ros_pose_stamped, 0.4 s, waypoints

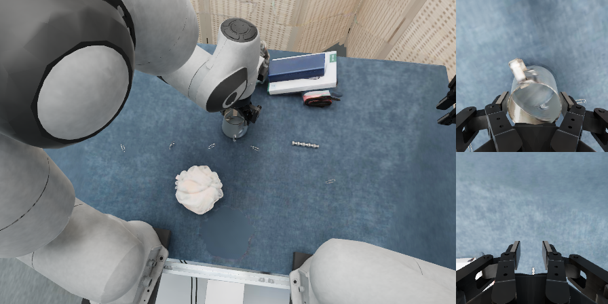R 373 -410 269, -1 1 -100, -100 3 1, 30. L 397 42 72, -1 0 -100, -34 -94 0, 64. Camera -1 -1 815, 36 6 -93, 16 -99 0
right_pose: {position: {x: 0.3733, y: -0.4104, z: 0.2686}, orientation: {x: -0.698, y: 0.716, z: 0.005, w: 0.001}}
right_gripper: {position: 0.0299}
left_pose: {position: {x: 0.3969, y: 0.0423, z: 0.0717}, orientation: {x: 0.985, y: -0.170, z: -0.004, w: 0.001}}
left_gripper: {position: 0.0643}

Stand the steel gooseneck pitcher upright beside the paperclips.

right_pose: {position: {x: 0.3735, y: -0.4104, z: 0.2685}, orientation: {x: -0.698, y: 0.717, z: 0.005, w: 0.001}}
right_gripper: {position: 0.0300}
left_pose: {position: {x: 0.3972, y: 0.0411, z: 0.0644}, orientation: {x: 0.986, y: -0.169, z: -0.003, w: 0.002}}
left_gripper: {position: 0.0301}
